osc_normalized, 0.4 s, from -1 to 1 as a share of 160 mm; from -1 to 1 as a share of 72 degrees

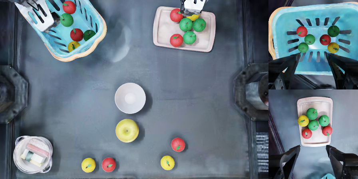R 252 -167 168, -2 0 -100, -98 17 2, 61. L 227 230 161, 20 -11 -97, -82 -56 -11, 56. Camera -34 -9 719, 7 0 -100, -1 -100 0

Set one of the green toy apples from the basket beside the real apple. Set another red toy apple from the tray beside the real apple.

[0.061, -0.007, -0.259, -0.008, 0.009, -0.020, -1.00, 0.071, 0.016, -0.299, 0.004, -0.001, 0.022, -0.79]
